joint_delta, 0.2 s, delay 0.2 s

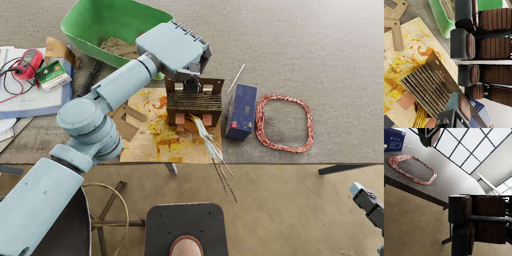R joints 89 -93 33 69 -97 -132 -37, 277 -422 177, 80 0 -60, 0 100 0, 145, tips -79 -43 124, -125 -204 91, -101 -217 86, -14 -82 62, 5 -92 53. L joints -128 -112 -81 35 -87 -17 -74, 572 -42 167, -10 2 -100, 94 -33 -10, 0, tips -72 85 98, -66 99 98, -37 87 75, -12 83 62, 8 92 54. Camera 282 -20 562, 36 -4 -93, -4 -100 2

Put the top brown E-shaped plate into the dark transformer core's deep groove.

Rt500500500l500500500 L528460402458369457756500t502500500i500500500r500500499l500500500
